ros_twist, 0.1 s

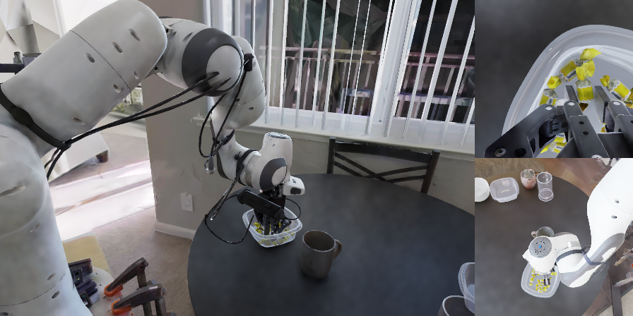R 613 126 15, 0 0 -100, -20 98 0, 23. Camera 55 -484 660, 52 75 -42, 83 -56 2

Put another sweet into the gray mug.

twist: {linear: {x: 0.002, y: 0.003, z: -0.001}, angular: {x: 0.00, y: 0.00, z: 0.00}}
gripper: {position: 0.023}
